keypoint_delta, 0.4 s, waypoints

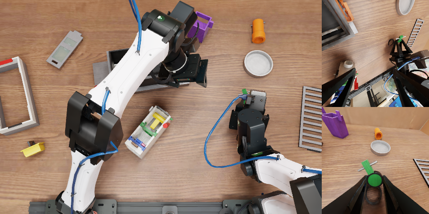R 276 839 287, 22 52 83, 97 -13 -18, 33. L 89 737 309, 43 88 -19, 87 -46 -16, 80. Camera 895, 1 95 31, 100 -1 0

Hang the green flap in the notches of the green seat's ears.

R455503477541461509475468520 L503522512518473500533487465
